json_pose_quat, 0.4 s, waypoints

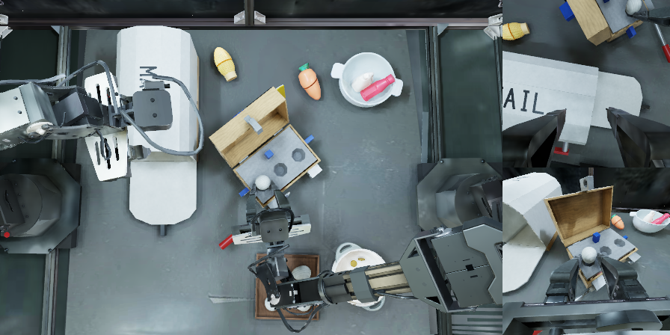R 36 -31 83, 92 14 -37, 15 -99 0, 30. L 113 177 239, 4 -29 -96, -98 -18 1, 41. Camera -8 0 851, 11 -1 -99, 0 -100 1
{"right": {"position": [0.036, -0.031, 0.083], "rotation": [0.043, -0.824, -0.063, -0.562], "gripper": 0.030}, "left": {"position": [0.113, 0.177, 0.239], "rotation": [0.100, 0.760, -0.633, 0.111], "gripper": 0.041}}

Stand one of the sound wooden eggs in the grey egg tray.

{"right": {"rotation": [0.043, -0.824, -0.064, -0.562], "gripper": 0.045}, "left": {"position": [0.112, 0.177, 0.239], "gripper": 0.042}}
